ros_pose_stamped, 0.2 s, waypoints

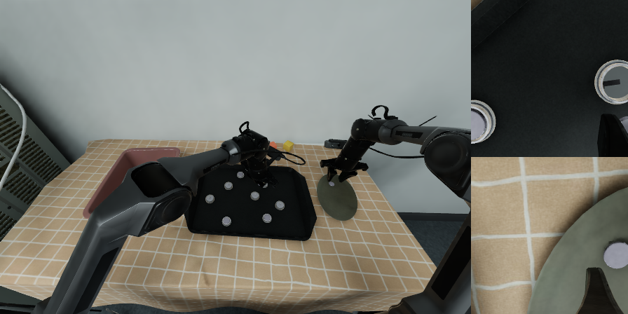R 404 -361 47, 6 -2 -100, -15 -99 1, 35. L 390 -84 44, 20 -20 -96, -71 -70 0, 19. Camera -2 13 534, 73 -1 -68, -1 -100 0
right_pose: {position: {x: 0.4043, y: -0.3615, z: 0.0465}, orientation: {x: 0.997, y: -0.073, z: 0.029, w: 0.009}}
right_gripper: {position: 0.0351}
left_pose: {position: {x: 0.3896, y: -0.0836, z: 0.0440}, orientation: {x: 0.914, y: -0.381, z: 0.131, w: 0.053}}
left_gripper: {position: 0.0186}

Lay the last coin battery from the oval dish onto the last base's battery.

right_pose: {position: {x: 0.4015, y: -0.3610, z: 0.0455}, orientation: {x: 0.997, y: -0.078, z: 0.028, w: 0.006}}
right_gripper: {position: 0.0354}
left_pose: {position: {x: 0.3911, y: -0.0877, z: 0.0554}, orientation: {x: 0.913, y: -0.378, z: 0.141, w: 0.060}}
left_gripper: {position: 0.0128}
